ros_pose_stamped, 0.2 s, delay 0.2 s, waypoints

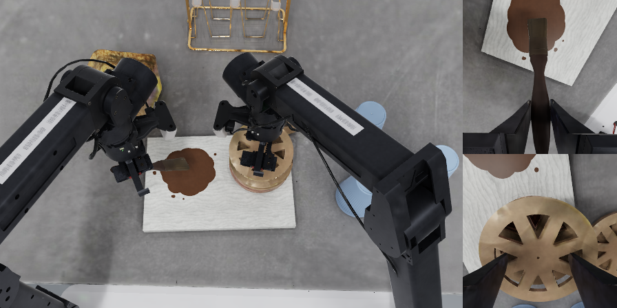R 332 -44 87, -2 3 -100, 98 -18 -2, 65. L 266 184 149, -3 0 -100, -90 -43 3, 20. Camera 3 2 856, 38 2 -93, 2 -100 -1
right_pose: {position: {x: 0.3322, y: -0.0440, z: 0.0871}, orientation: {x: -0.769, y: -0.639, z: -0.003, w: 0.017}}
right_gripper: {position: 0.0649}
left_pose: {position: {x: 0.2657, y: 0.1842, z: 0.1489}, orientation: {x: 0.847, y: -0.532, z: -0.013, w: 0.010}}
left_gripper: {position: 0.0202}

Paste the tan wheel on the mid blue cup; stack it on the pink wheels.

right_pose: {position: {x: 0.3264, y: -0.0449, z: 0.0666}, orientation: {x: -0.769, y: -0.638, z: 0.004, w: 0.022}}
right_gripper: {position: 0.0523}
left_pose: {position: {x: 0.2682, y: 0.1866, z: 0.1495}, orientation: {x: 0.848, y: -0.530, z: -0.008, w: 0.002}}
left_gripper: {position: 0.0009}
